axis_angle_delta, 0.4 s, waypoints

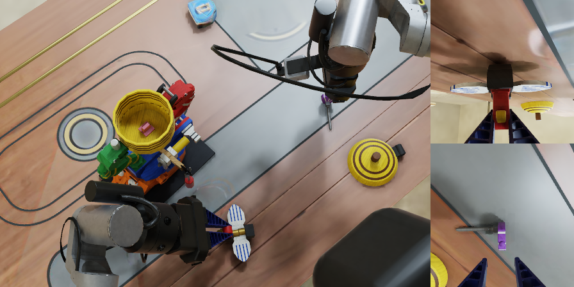R 399 -332 91, 5 -2 -100, 81 -58 5, 28. L 310 18 57, -35 -60 -72, 86 -50 0, 15. Camera 142 183 1201, 26 -21 -94, -63 -78 0

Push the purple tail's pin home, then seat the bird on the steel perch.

right position: 0.0 -0.7 -5.9; rotation: -0.81 0.58 0.12 2.4; gripper: 2.7
left position: 0.0 0.0 0.0; rotation: 0.89 0.22 0.40 0.1; gripper: 0.0
